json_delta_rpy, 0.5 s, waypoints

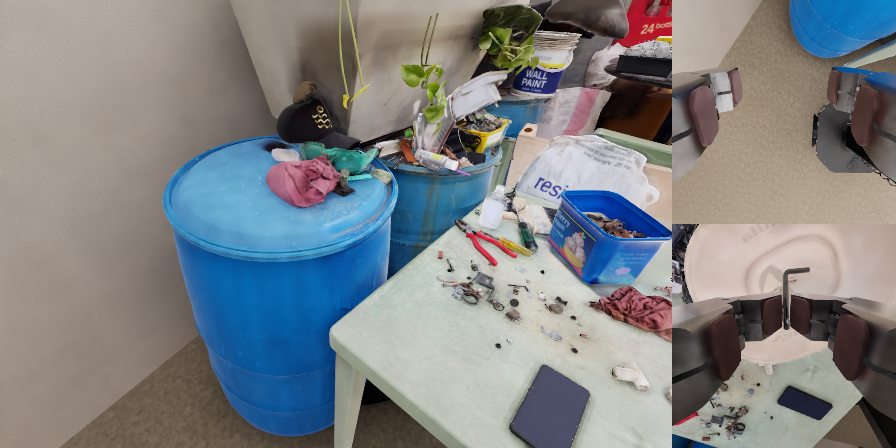R 285 -709 174, 2 -2 -100, -94 33 -2, 18. L 267 511 272, 30 -2 -96, 0 -100 2, 102. Base. Camera 56 -1 578, 83 0 -56, 0 -100 0

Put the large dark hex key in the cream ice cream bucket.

{"right": {"position": {"x": -4.6, "y": -1.0, "z": -134.6}, "rotation": {"roll": 1.2, "pitch": 0.3, "yaw": -18.7}, "grip": 0.17}, "left": {"position": {"x": -0.1, "y": 0.2, "z": 0.0}}}
